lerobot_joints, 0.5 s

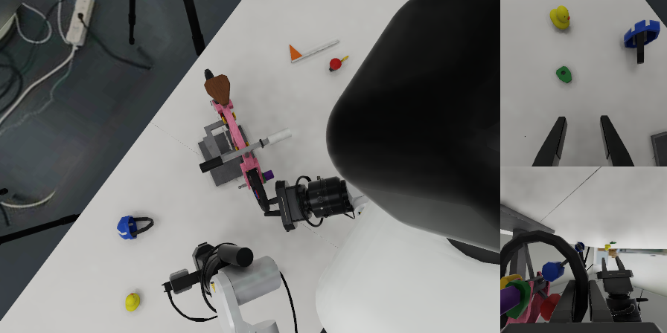R joints 13 -12 46 -94 162 6 -125, 163 63 114, 66 66 -36, -72 69 -5, 17. L joints 5 31 -27 -122 -11 77 -4, 218 276 89, 44 34 -83, 78 -61 16, 45. Camera 187 109 928, 9 -13 -99, -82 -57 0
{"right_j1.pos": 13.2, "right_j2.pos": -11.6, "right_j3.pos": 46.2, "right_j4.pos": -93.9, "right_j5.pos": 161.8, "right_j6.pos": 6.5, "right_j7.pos": -125.1, "right_grip.pos": 20, "left_j1.pos": 4.7, "left_j2.pos": 31.4, "left_j3.pos": -26.7, "left_j4.pos": -122.3, "left_j5.pos": -11.3, "left_j6.pos": 76.8, "left_j7.pos": -4.4, "left_grip.pos": 53}

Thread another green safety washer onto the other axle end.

{"right_j1.pos": 13.2, "right_j2.pos": -11.6, "right_j3.pos": 46.2, "right_j4.pos": -93.9, "right_j5.pos": 161.8, "right_j6.pos": 6.5, "right_j7.pos": -125.1, "right_grip.pos": 0, "left_j1.pos": -10.9, "left_j2.pos": 20.3, "left_j3.pos": -13.4, "left_j4.pos": -100.5, "left_j5.pos": -7.7, "left_j6.pos": 92.7, "left_j7.pos": -13.6, "left_grip.pos": 54}
